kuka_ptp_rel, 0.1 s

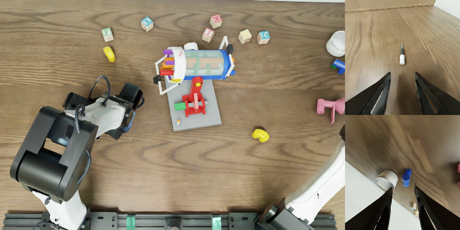R joints -40 147 140 -65 -17 87, 466 -570 90, 40 3 -91, -77 55 -32, 44. L joints -22 108 50 -37 -56 -97, 303 283 45, 25 79 -55, 95 -30 0, 48. Camera 40 33 856, 32 -3 -95, 0 -100 4

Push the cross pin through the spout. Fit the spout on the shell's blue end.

R: PTP_REL {A1 0.02, A2 0.01, A3 0.12, A4 -0.27, A5 0.05, A6 0.01}
R: GRIP(43.9)
L: GRIP(48.8)
